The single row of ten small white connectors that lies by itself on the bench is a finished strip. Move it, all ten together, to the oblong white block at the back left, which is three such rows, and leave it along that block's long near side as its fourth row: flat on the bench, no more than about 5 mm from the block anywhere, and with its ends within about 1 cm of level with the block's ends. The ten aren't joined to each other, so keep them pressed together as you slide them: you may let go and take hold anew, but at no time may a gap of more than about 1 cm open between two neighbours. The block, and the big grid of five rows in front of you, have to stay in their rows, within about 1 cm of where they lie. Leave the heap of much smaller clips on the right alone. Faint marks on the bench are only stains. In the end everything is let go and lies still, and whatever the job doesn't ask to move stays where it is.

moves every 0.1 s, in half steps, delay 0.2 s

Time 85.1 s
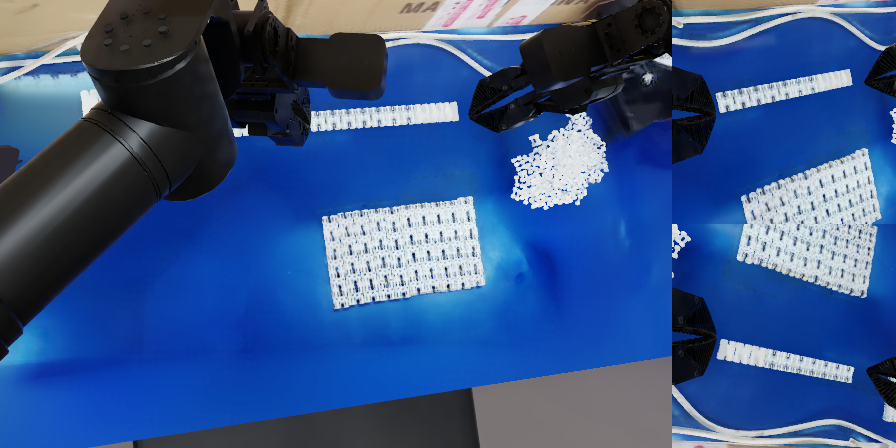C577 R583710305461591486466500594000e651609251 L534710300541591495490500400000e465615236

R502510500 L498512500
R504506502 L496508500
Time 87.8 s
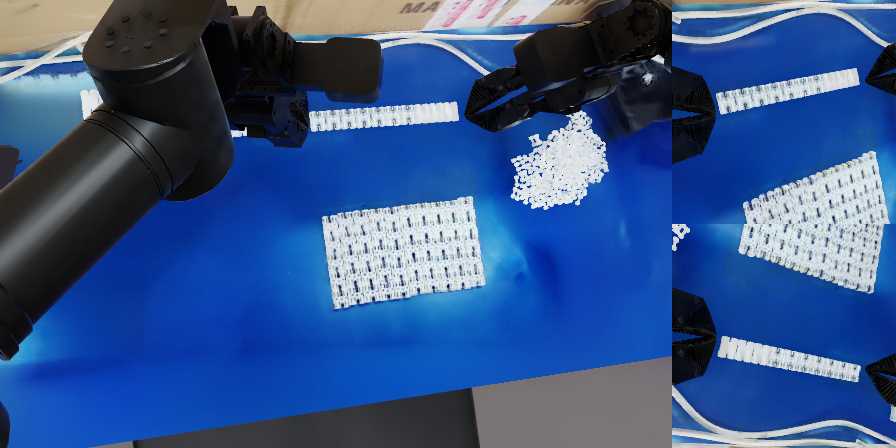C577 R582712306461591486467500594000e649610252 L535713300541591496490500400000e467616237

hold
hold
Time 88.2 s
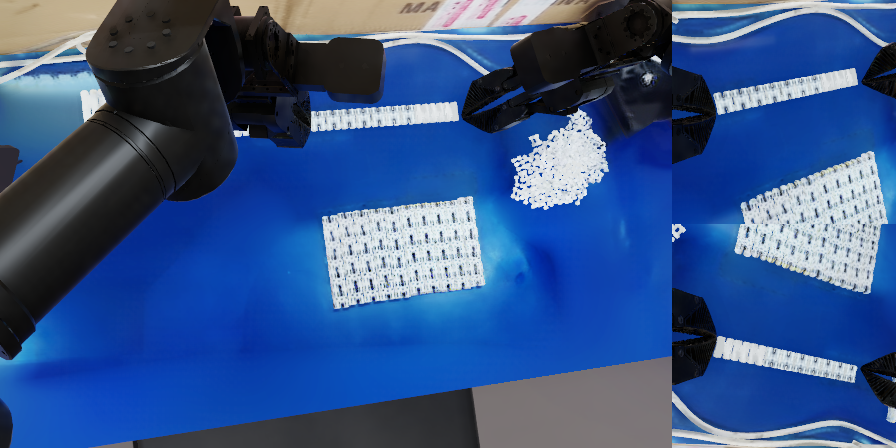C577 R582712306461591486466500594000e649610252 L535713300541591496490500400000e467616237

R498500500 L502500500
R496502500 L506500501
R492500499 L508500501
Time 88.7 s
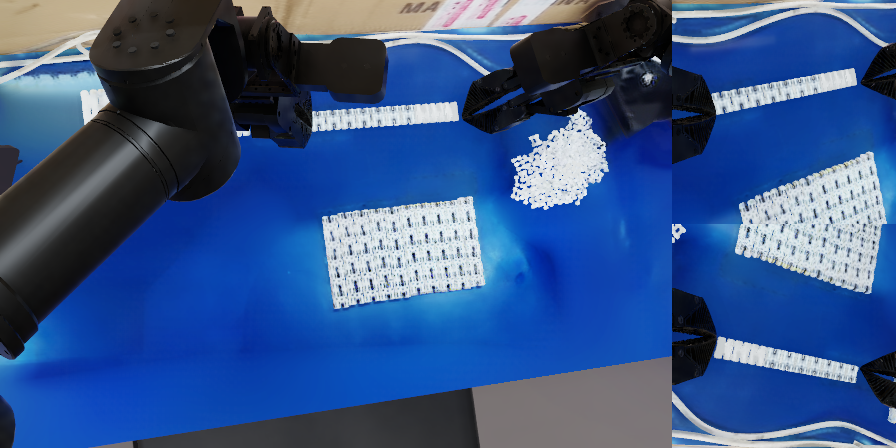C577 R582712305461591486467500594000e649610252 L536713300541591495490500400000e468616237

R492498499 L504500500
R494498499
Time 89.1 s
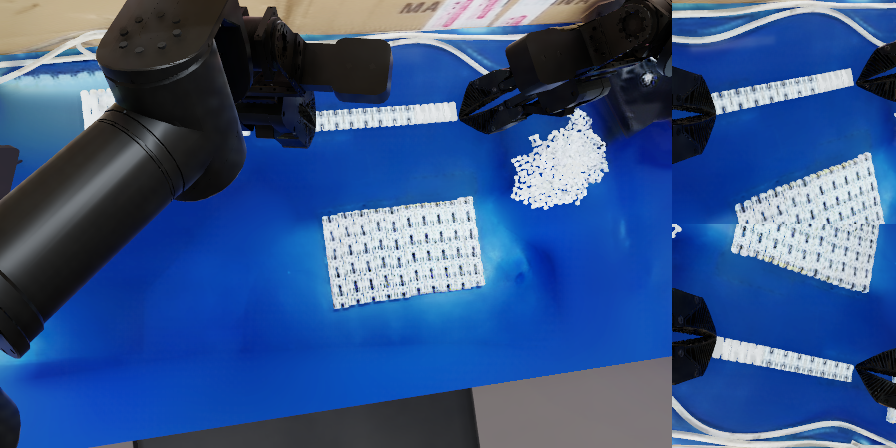C577 R581712305461591486467500594000e649611252 L536713300541591496490499400000e468616237

R494500499
R496500500
R496498500
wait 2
R496500500 L504498500
R494500499 L504498500
R496500500 L504500500
L504500498
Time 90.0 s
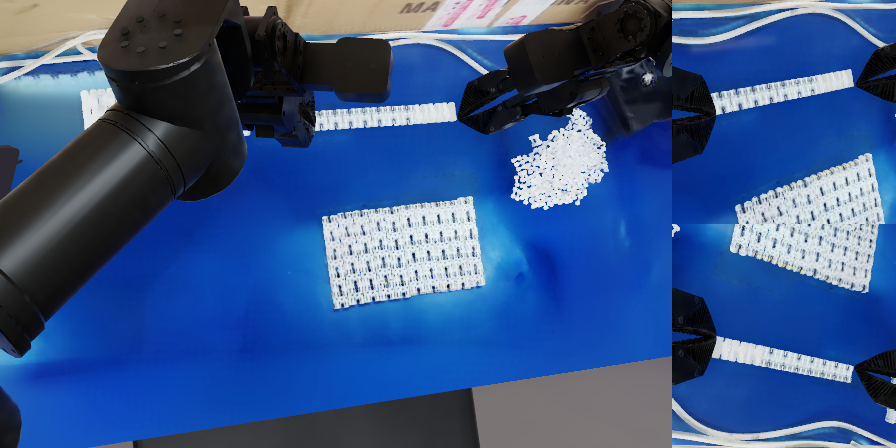C577 R581712305461591486467500594000e649611252 L536713300541591496491499400000e468616237

L504498498
L504498498
L504498500
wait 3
R492498499 L498498496500498498500
R488496497500498502500 L495498493
R479496493500494502500 L486500486500494500500
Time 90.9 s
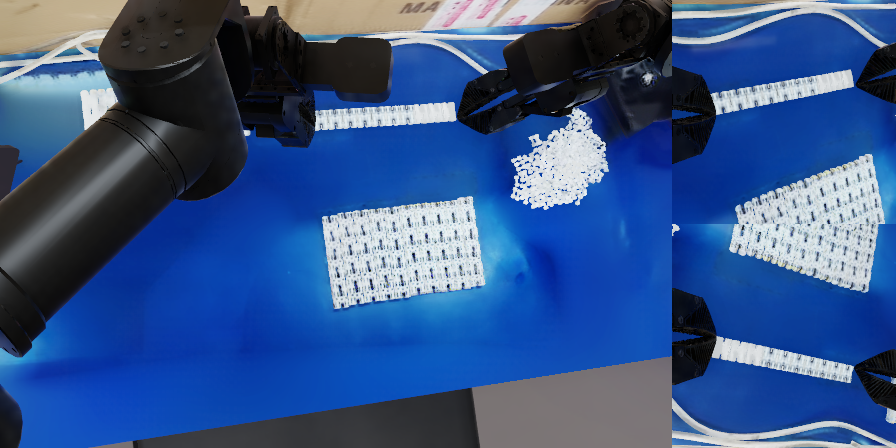C577 R581712305461591486467501594000e648611252 L536713299541591496491500400000e468616237

R473496491500492502500 L480500483500492500500
R463496489502490502500 L473500477500492500500
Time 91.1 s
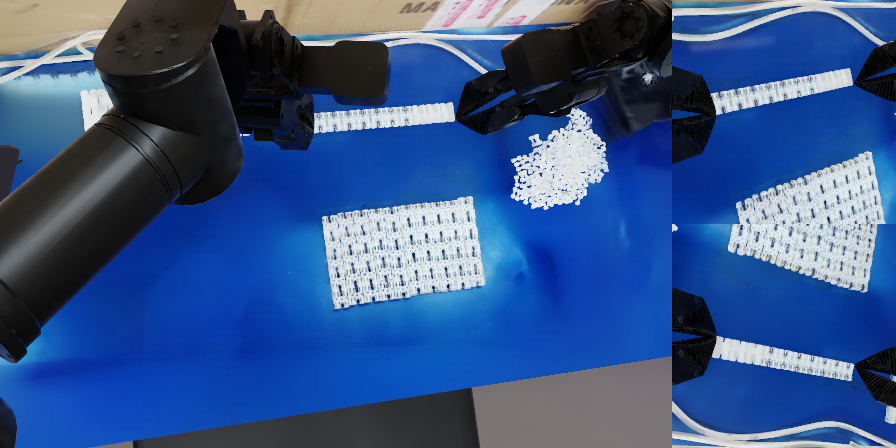C577 R579712304462591485465501594000e648611252 L535713298541591497493500400000e466616235

R459496489502490500500 L467498474500490500500
R455496486500490500500 L463500471500490500500
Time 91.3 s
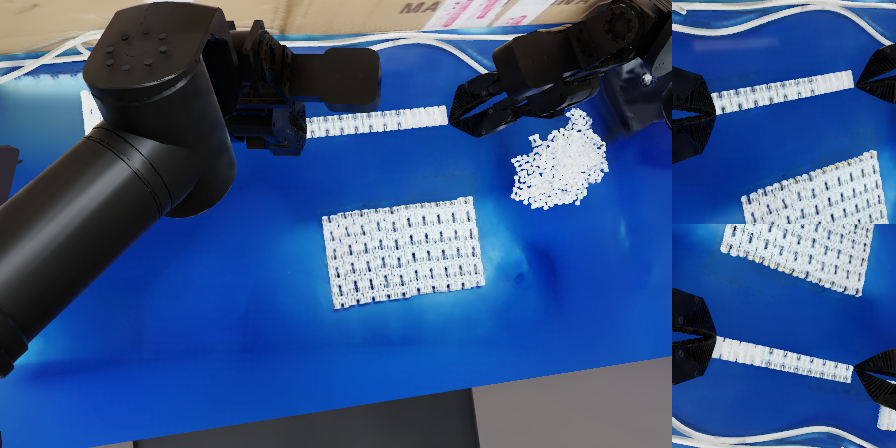C577 R577712304462591484463500593000e646612252 L533713297541591498495500400000e464616233

R455496486500490502500 L465500472500492498500
R455496488500492502500 L465500474500492498500
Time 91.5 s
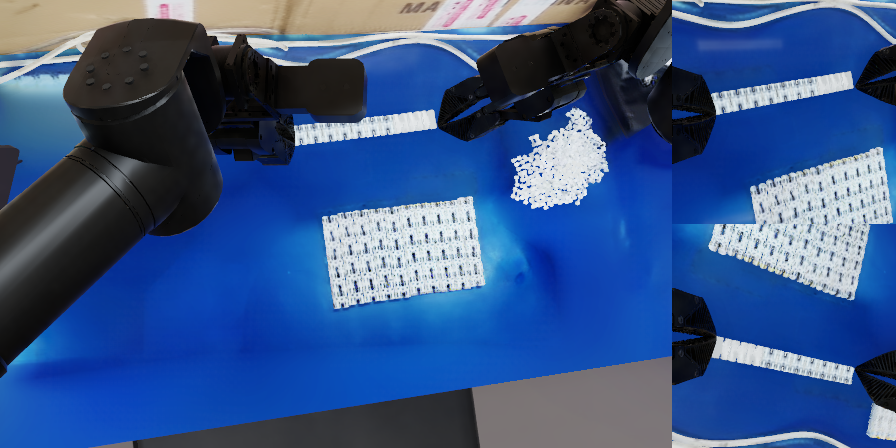C577 R572712302463591483459501591000e644613253 L528713293541591500499500400000e460616228

R457498487500494502500 L465500476500494500500
R455498486 L464500480
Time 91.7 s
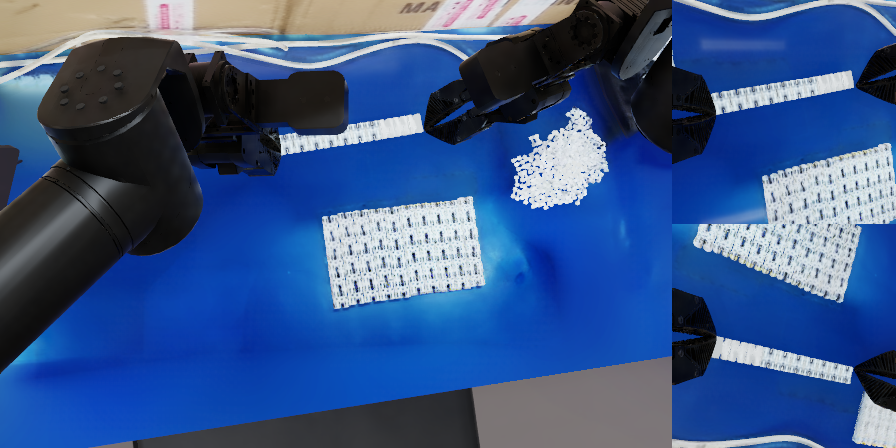C577 R568712301463591482456501590000e642613254 L524713291541591501502500400000e457615225

R457498487500496500500 L464498483500496500500
R456496485 L461498487
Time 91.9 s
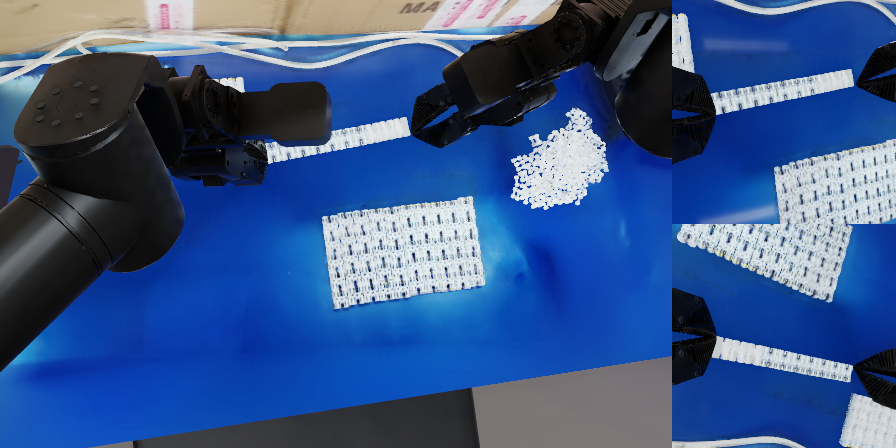C577 R565712300463591481456501590000e640614254 L522713289541591501502500400000e455614223

R455496486 L461500487
R455496486500500502500 L461500489500502500500
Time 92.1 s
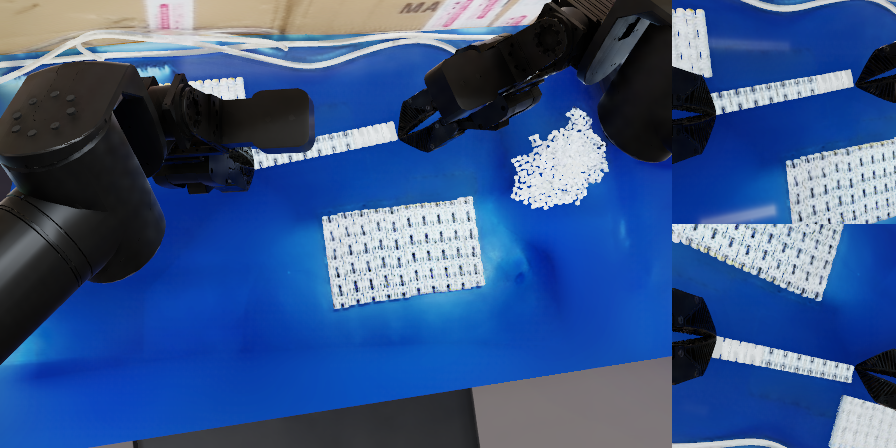C577 R560712298464591481455501589000e638615254 L517713287541591501503500400000e452612221

R454498484 L459498491
R454498484500502502500 L459500493
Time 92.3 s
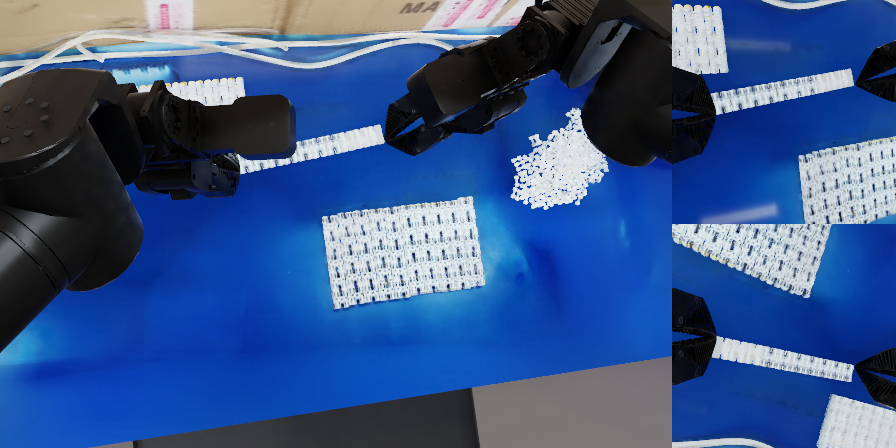C577 R558712298464591481455501589000e636616254 L514713286541591501503500400000e451611220

R454496482 L457500491500502500500
R454496482500502502500 L457500491
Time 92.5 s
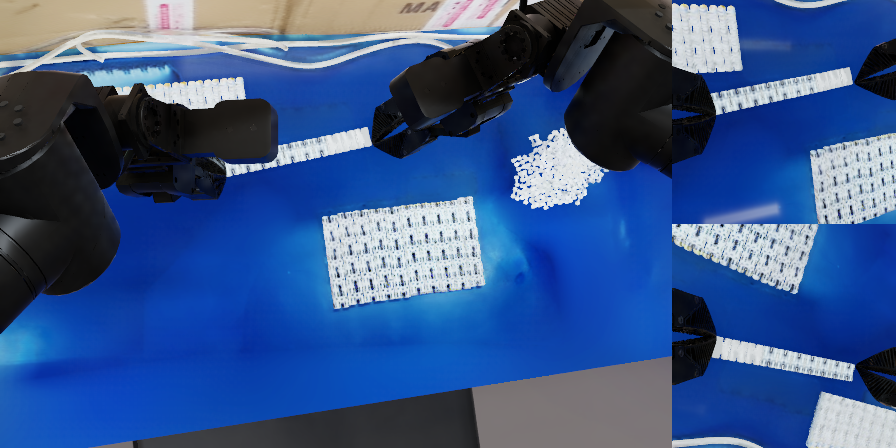C577 R553712296464591482456501590000e633617254 L509713285541591501502500400000e448609218

R452498482 L457500493
R454498482500502502500 L456500495498502500500
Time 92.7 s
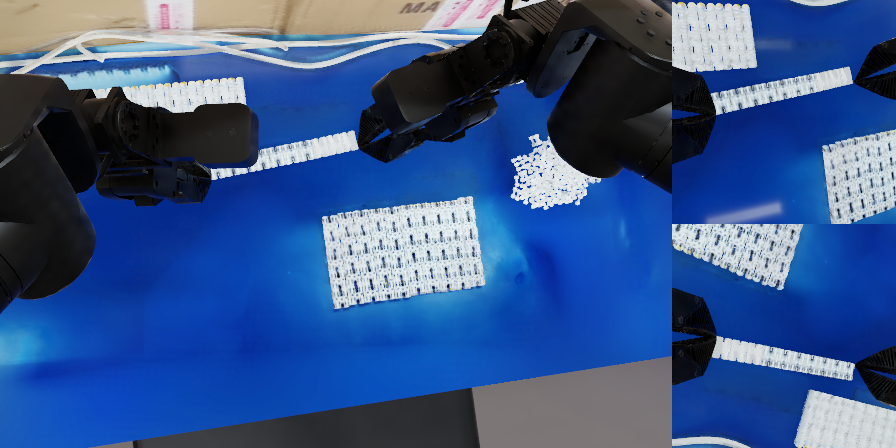C577 R550712295464591482457501590000e631618254 L506713284541591501501500400000e447608218

R454498482 L458500495
R454498482500502502500 L456500497500502500500
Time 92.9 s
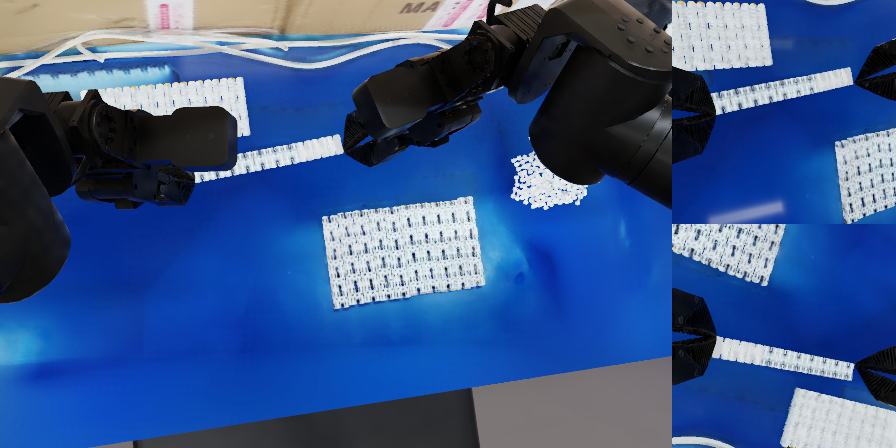C577 R546712294464591482458501591000e629619253 L502713283542591500500500400000e445607217

R454498482500504502500 L456500495
R456498483 L459500493500502500500
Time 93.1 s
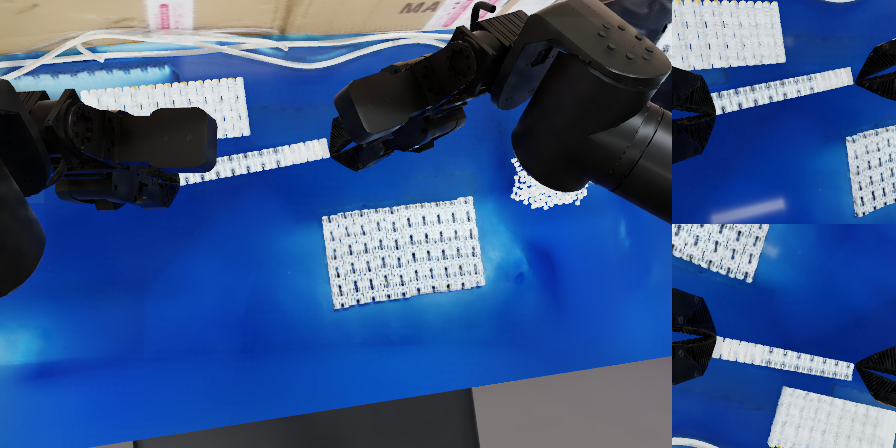C577 R541712293463591483459500591000e626620253 L497713283541591499499500400000e444605216

R454498482500502502500 L459500493
R453498486 L458498495500502500500
